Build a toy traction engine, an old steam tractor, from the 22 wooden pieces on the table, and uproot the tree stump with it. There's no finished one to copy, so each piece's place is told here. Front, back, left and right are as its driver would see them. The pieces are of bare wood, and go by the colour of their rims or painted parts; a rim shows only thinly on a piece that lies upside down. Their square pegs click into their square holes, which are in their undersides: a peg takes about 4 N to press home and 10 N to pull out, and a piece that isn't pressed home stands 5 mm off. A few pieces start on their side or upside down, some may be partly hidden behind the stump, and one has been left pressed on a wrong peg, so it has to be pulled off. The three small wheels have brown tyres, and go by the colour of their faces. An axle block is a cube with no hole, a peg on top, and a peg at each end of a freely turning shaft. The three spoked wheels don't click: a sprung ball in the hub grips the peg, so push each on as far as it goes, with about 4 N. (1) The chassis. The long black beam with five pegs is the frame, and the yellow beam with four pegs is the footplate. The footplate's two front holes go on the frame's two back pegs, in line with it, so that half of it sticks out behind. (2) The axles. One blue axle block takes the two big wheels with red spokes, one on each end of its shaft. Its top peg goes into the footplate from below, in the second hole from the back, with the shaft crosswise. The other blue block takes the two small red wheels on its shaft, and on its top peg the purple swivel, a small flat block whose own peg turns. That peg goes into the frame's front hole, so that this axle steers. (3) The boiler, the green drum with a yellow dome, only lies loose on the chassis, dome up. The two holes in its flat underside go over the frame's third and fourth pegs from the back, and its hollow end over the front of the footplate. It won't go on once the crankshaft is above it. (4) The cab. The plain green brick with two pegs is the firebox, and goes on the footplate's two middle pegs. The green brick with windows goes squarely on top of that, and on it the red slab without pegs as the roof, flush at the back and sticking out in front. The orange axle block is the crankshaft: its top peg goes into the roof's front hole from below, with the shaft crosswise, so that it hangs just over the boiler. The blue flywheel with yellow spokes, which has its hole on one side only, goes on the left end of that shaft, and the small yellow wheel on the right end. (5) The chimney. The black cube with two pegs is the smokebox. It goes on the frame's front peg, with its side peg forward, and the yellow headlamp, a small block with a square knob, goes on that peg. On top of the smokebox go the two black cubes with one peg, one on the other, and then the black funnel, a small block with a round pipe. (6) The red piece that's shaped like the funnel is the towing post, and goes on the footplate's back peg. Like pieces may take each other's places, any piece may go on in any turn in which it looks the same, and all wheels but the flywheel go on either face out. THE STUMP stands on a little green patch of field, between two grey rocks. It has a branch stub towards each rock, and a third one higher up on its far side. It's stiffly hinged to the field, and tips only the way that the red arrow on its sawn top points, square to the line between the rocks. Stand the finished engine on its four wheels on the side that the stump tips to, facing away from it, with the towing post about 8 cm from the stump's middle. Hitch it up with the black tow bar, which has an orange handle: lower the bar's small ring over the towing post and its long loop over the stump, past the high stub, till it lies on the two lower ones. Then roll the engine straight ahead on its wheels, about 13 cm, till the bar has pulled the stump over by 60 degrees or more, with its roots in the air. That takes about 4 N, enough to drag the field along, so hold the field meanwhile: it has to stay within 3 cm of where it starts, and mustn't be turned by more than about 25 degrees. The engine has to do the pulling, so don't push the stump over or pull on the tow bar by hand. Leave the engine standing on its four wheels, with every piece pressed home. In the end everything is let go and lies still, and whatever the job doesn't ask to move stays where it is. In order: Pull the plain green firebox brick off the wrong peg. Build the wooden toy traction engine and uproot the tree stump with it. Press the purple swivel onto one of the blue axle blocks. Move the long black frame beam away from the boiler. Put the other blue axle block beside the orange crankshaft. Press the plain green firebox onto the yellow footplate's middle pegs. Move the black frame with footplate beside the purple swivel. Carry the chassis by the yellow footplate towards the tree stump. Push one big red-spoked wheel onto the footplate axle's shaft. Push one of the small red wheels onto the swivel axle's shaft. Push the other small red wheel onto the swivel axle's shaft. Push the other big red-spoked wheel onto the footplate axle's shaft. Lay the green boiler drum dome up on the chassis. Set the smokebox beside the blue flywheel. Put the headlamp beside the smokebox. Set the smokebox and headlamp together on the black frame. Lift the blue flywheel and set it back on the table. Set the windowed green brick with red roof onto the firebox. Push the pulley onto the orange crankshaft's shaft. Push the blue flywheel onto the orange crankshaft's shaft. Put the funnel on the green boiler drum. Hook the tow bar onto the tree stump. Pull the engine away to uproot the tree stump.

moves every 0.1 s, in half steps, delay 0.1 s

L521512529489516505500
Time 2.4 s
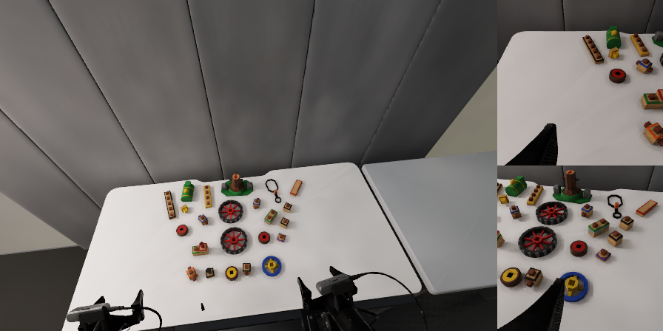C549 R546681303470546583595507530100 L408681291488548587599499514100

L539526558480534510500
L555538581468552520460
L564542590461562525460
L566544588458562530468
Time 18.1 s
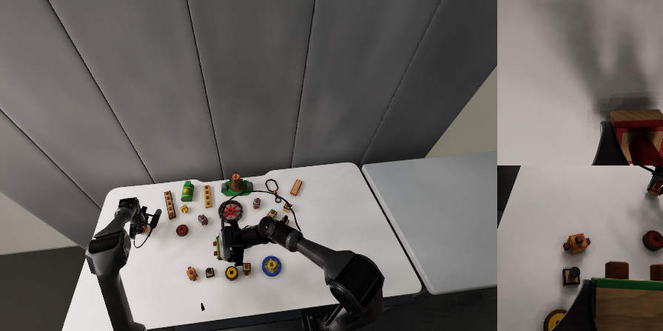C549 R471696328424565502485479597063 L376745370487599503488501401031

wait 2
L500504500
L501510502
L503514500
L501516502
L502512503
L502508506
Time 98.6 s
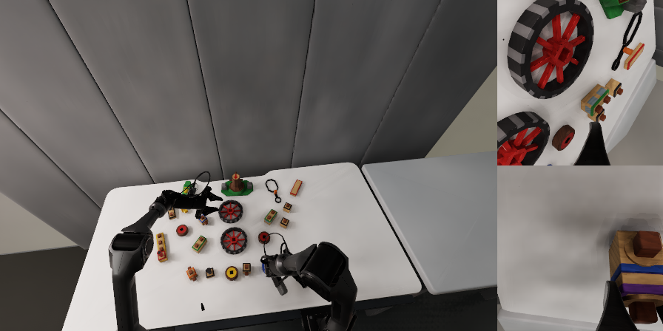C549 R549737324554582521459504591031 L465716386577558526539425553045

R488490514505498504490
R488492511503500505490
R493494507
R498496504
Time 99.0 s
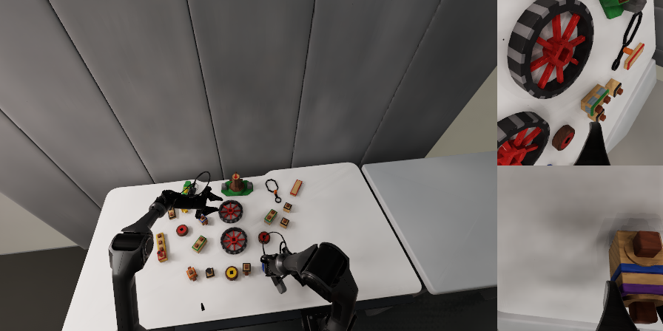C549 R548737326552582523458501591031 L465716386577558526539425553045

hold
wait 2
R500504500502500499490
R499510498
R502514499500500497490
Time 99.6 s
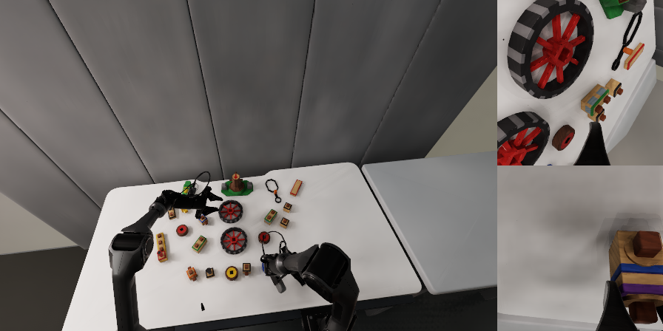C549 R547736326551582524458500591031 L465716386577558526539425553045

R503518498501500494490
R503516498
R502512496
R502510496
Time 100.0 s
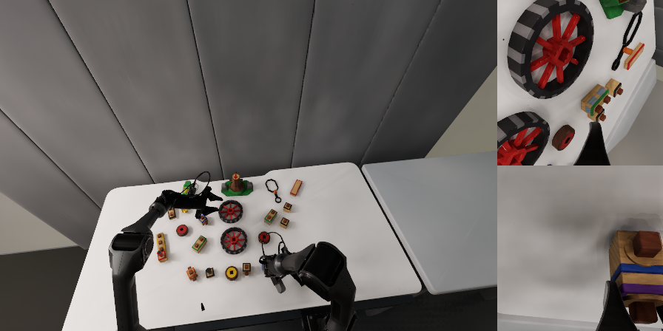C549 R547738327553581525458500591031 L465716386577558526539425553045

R502508496
R503508498499498498515
R503508498499498498515
R503506498499500498513
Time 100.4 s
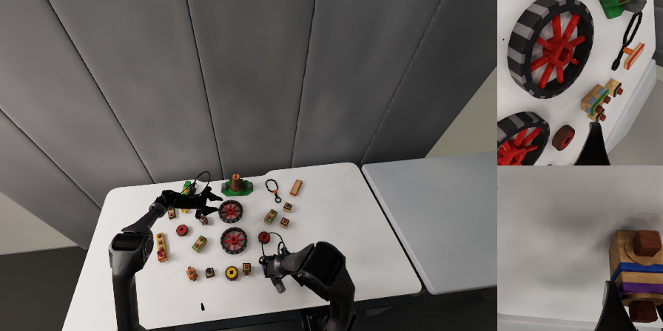C549 R547738327553581525458500591038 L465716386577558526539425553045

R504504495
R504502495
R502502496
R503502498
